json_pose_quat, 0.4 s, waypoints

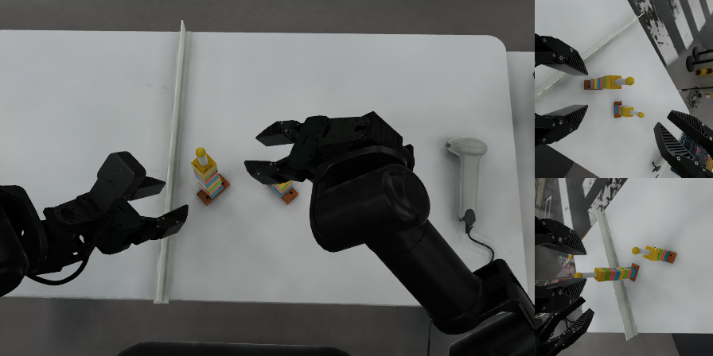R 449 -4 260, 24 60 -77, -93 38 1, 40. L 389 143 191, 46 -46 -76, -70 -71 1, 51. Camera 116 -23 1155, 31 1 -95, 2 -100 0
{"right": {"position": [0.449, -0.004, 0.260], "rotation": [0.282, -0.524, 0.780, 0.194], "gripper": 0.040}, "left": {"position": [0.389, 0.143, 0.191], "rotation": [0.132, 0.870, -0.355, 0.317], "gripper": 0.051}}

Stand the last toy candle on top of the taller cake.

{"right": {"position": [0.449, -0.006, 0.261], "rotation": [0.282, -0.525, 0.780, 0.194]}, "left": {"gripper": 0.052}}
